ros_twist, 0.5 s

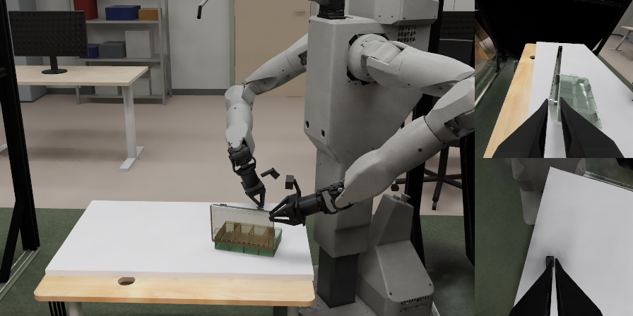R 332 -25 21, -38 5 -93, 11 99 1, 5. L 446 338 155, 79 -47 -39, -48 -87 10, 20. Camera 1061 1694 881, -33 -88 -34, -94 35 0

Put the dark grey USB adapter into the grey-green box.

right_twist: {linear: {x: 0.004, y: 0.003, z: 0.020}, angular: {x: 0.01, y: 0.00, z: -0.01}}
right_gripper: {position: 0.036}
left_twist: {linear: {x: 0.000, y: 0.000, z: 0.000}, angular: {x: 0.00, y: 0.00, z: 0.00}}
left_gripper: {position: 0.020}
